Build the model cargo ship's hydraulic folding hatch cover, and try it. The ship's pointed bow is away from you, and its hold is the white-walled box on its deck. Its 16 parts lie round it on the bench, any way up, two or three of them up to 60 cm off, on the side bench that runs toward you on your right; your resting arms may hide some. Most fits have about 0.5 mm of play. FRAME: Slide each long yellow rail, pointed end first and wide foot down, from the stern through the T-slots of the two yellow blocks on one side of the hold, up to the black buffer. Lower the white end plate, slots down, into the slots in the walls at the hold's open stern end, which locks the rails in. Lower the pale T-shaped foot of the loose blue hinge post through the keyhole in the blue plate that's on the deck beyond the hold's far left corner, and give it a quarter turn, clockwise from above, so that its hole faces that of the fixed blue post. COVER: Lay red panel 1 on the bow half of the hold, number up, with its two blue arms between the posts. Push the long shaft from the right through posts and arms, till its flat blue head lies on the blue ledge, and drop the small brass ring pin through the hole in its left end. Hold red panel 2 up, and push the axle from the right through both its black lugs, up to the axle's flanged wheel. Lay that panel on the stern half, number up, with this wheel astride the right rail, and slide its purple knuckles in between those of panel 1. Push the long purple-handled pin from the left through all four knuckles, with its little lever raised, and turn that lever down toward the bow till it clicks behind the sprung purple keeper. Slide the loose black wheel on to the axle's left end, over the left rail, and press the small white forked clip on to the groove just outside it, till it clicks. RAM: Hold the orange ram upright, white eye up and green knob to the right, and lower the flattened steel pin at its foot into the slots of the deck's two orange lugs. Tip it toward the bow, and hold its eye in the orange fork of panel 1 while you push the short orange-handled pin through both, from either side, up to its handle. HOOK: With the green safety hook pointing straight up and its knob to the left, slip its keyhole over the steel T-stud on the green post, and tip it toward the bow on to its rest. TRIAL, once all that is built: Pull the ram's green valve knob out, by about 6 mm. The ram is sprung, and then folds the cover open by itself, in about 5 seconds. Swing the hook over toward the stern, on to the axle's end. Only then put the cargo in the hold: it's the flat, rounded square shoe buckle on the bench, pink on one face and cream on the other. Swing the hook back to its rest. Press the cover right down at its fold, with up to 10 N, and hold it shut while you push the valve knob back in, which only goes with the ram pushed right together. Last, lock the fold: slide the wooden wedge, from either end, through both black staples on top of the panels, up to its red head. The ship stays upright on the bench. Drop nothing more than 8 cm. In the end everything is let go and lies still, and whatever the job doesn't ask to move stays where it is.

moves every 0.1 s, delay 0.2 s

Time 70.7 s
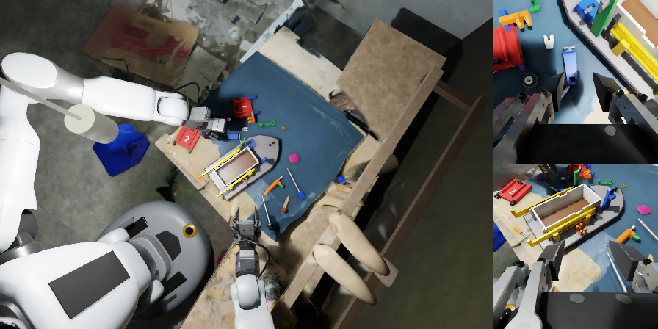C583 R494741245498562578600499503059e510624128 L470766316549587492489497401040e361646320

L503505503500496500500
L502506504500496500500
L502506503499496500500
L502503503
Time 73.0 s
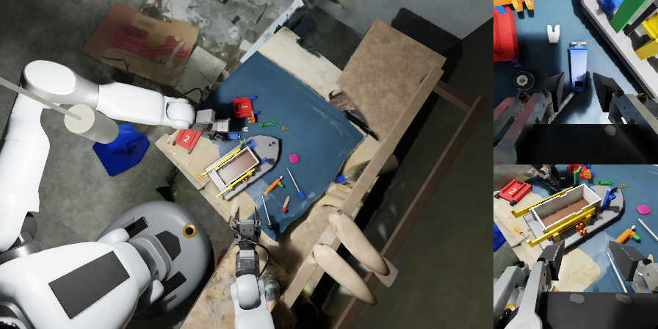C583 R494741245498562578600499503059e510624128 L473776318550587495497496400040e367652319

L502505499
L502506500
L503506500
L502505500
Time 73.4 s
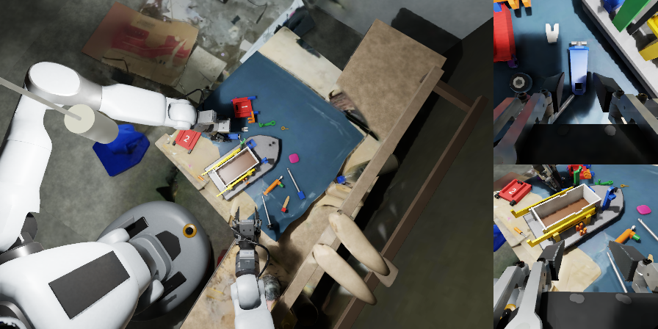C583 R494741245498562578600499503059e510624128 L474778318550587495497496400040e369653319

L501502500500500500460
L500500500500500499460
L500500500500500499473
L499500500500500500481
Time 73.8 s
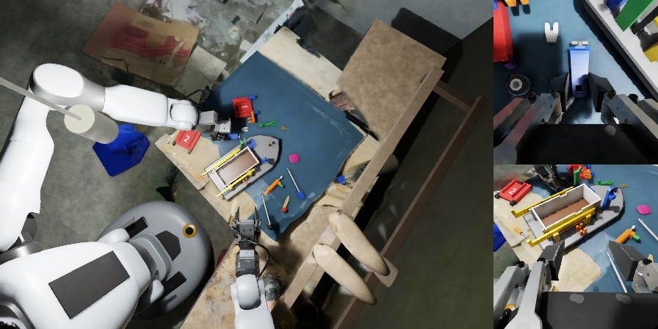C583 R494741245498562578600499503059e510624128 L475779318550586495497496400020e370654319

L499500501500500500481
L499500501500500500481
hold
hold
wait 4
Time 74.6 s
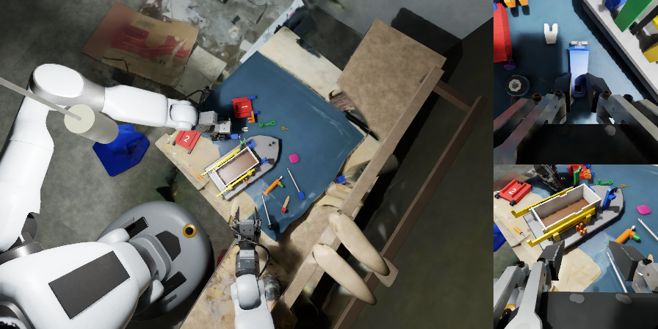C583 R494741245498562578600499503059e510624129 L475779318550586495497496400020e369654319

hold
R499495503501495495500 L499485500
R498490505502491489500 L498470500
R499491505502493491500 L502471500
R496494505501494493500 L502472497497502500490
R497494508501493491500 L498468496494504502490
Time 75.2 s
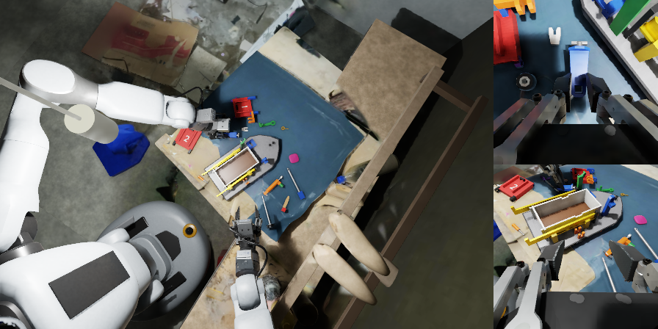C583 R494738246498561579599489512059e510623130 L474771318550586495497496400020e366650320

R497493509501492491500 L499461500494505501490
R498496506501495494500 L501474500497503500490
R499497506501495494464 L501476497496504501490
R497496508501493492464 L499471489492507502490
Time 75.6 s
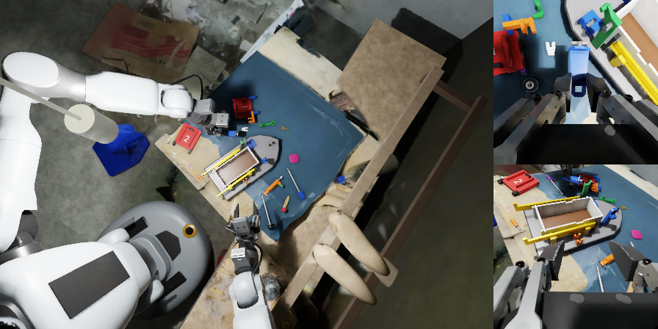C583 R493736249497560580595477520059e510620133 L473759317548586486492489401020e363644320

R499495509501492490474 L503462494492507501490
R500496506501495494492 L501476499495504501490
R500497506501496494500 L503479494495504501490
R499496508501493491500 L502475484493507502490e512481499
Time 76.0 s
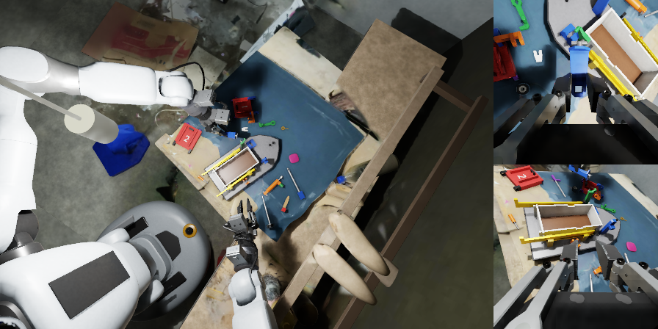C583 R492734252496559581590467529024e510619137 L473748313545585472483478404020e363639320

R498495510501492490500 L506467483492508501490e515477499
R500496507501496494500 L505478492496504501490
R499497506501495494500 L505484489495504502490
R499496508501493491500 L505481477492506502490
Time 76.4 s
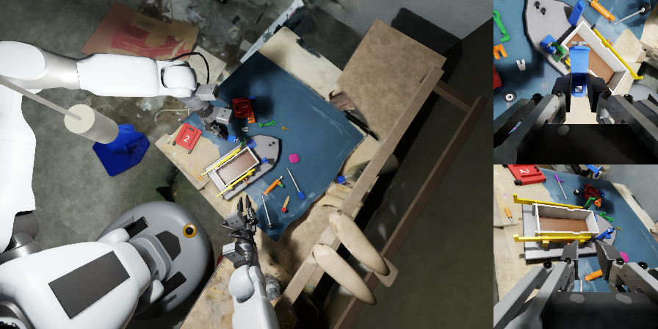C583 R491733255495558581583457536024e510617140 L474738307540583460475468409020e367633320

R500495510501492490500 L508475475492507501490
R500497507501495494500 L506483485495504501490e516483496
R500497507501496494500 L508490482495505501490e523485495
R499496509501493491500 L507493474493507502490
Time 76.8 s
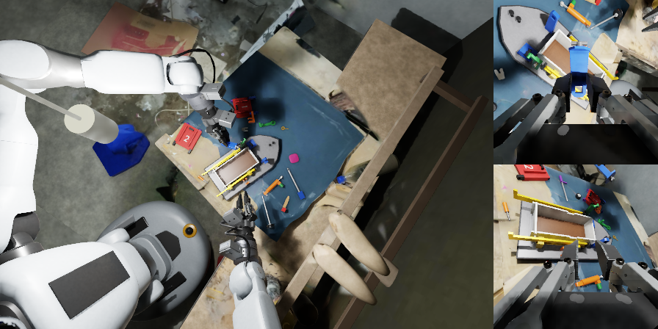C583 R490731258494557582574448543024e510615144 L475730297534578448469457415020e373631319

R498495510501492490500 L510492467491508502490
R501497506501496494500 L507496481495504501490
R499497507501495493500 L507508484497503501490
R499496510501492490500 L508517480496503501490e525504494
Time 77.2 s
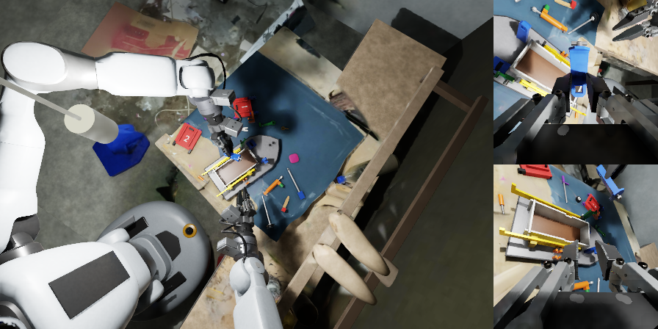C583 R489730261493557582564439548024e510614148 L478728286526573437462448423020e382629317

R498495511502492491500 L508518475495504501490e527505492
R501497506501496495500 L503511489
R500497508501494492500 L501504499
R498495513502489486500
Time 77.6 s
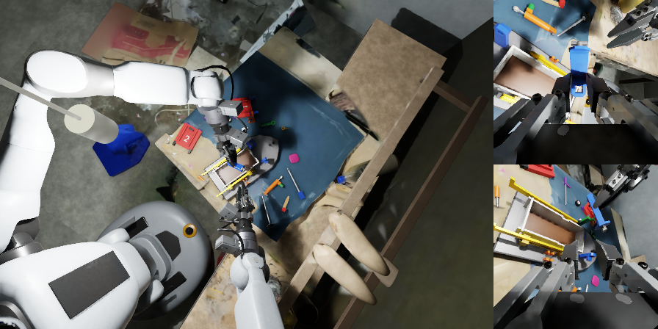C583 R488729265491556582552432552024e509612153 L480733279523570433459444428020e389630316

R499496510501493491500 Le506492497
R500497508501495493500 Le507491496
R499497509501493491500
R499497510501493491500 L501498500
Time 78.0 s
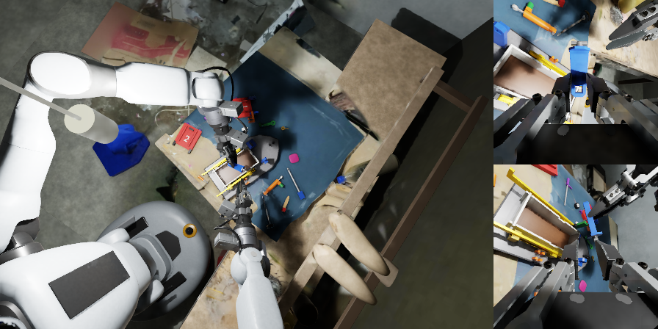C583 R487727268490556582535425556024e508610157 L480734279523570433459444428020e390630315

R501498507501496494500 L502499499
R500499505501496495500 L502498499
R499500506501495494500 L501499500e506492497
R500500508501495493500 Le507491496
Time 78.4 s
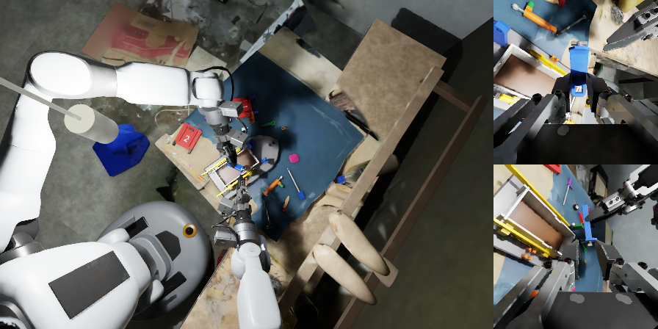C583 R486727271489556582523421557024e507609161 L480734279523570433459444428020e391628315

R500500508501495493500
R500500506501495495500 L501498500
R500500503501498497500 L502498500
L502498500
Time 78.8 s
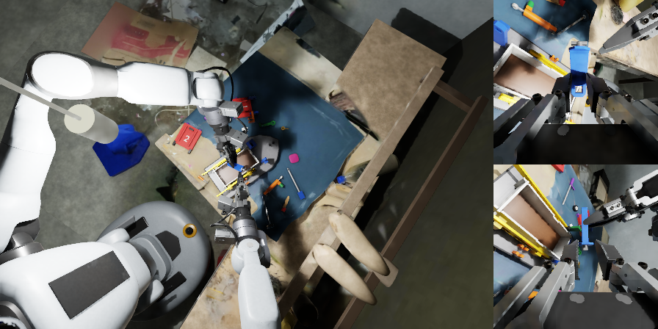C583 R485727274488556582511419557024e506608164 L480734279523570433459444428020e393627314

hold
R498500500
hold
hold
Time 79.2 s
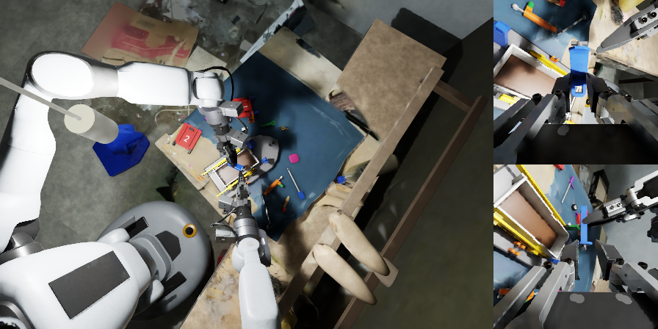C583 R486727274488556582510418557024e506609166 L481733279523570433459444428020e393627314

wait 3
R498504505
R497507510
R498506510
R501504509
R501504508
R501505507
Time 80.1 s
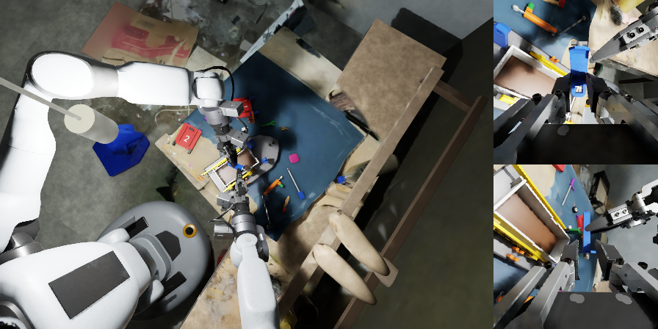C583 R484729277488556582511419557024e506610169 L481733279523570433459444428020e393627314

R501503505
R502502505
R501503506
R501504507
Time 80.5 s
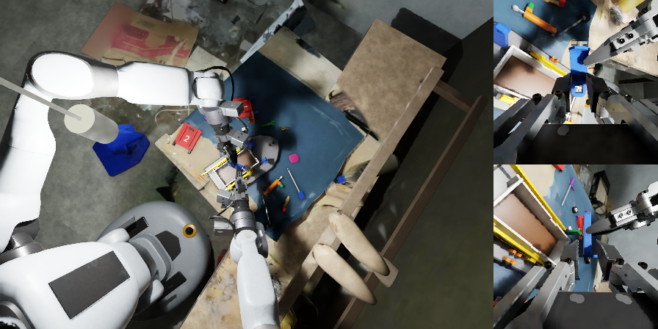C583 R484731280488556582511418557024e506612171 L481733279523570433459444428020e393627314

R501503505
R502501502500500499477
R502501501500500499477
R501500501500500499487
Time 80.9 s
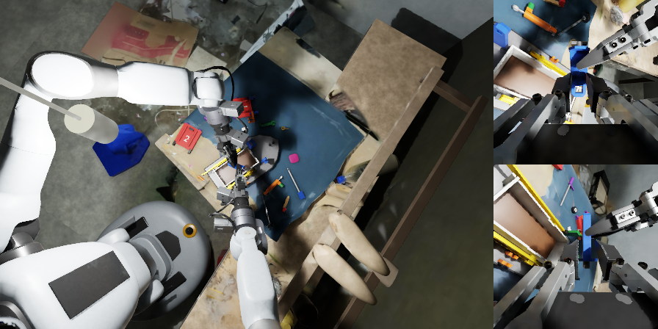C583 R484732281488556582510418557014e506613172 L481733279523570433459444428020e393627314

R501500500500500500492
R501500500500500500492e502503496
R501500500500500500492
hold
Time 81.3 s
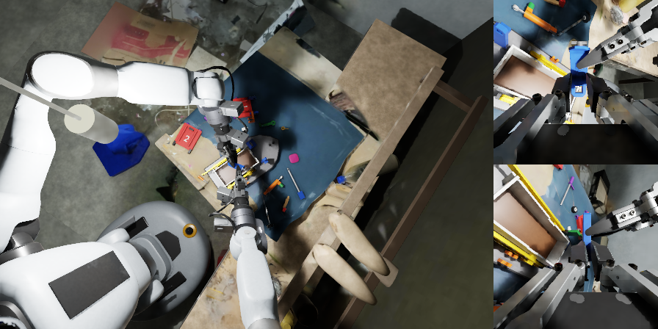C583 R484732281488556582510418557009e506613172 L481733279523570433459444428020e393627314

hold
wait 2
L500500500500500500517
L500500500500500500517
L500500500500500500514
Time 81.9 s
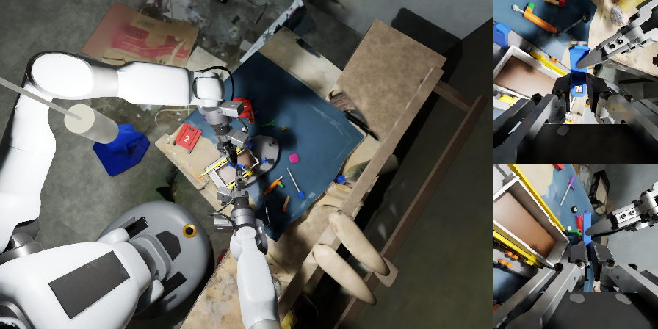C583 R484732281488556582510418557009e506614171 L481733279523570433459444428021e393627314

hold
hold
hold
hold
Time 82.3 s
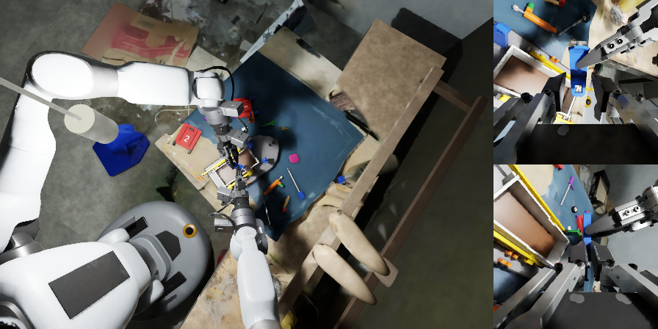C583 R484732281488556582510418557009e506614171 L481733279523570433459444428036e391626314

L498496504502500497500
L496491509504500494500
L496494507507499489500
L496500502509500485500
L494501495509501484500
L495501494509500484500
